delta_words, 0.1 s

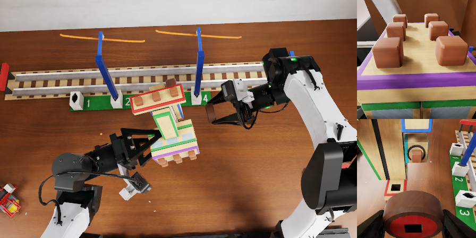R 89 686 295, -90 41 -15, -18 -5 98, 51. L -46 616 201, 93 -12 34, 10 99 7, 64. Camera 899, 0 93 37, 100 0 0

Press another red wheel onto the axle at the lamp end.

R left 6 up 18 near 6 tipaway 1 tipleft 2 close 42 L left 3 up 2 away 6 ccw 3 tipright 1 close 40
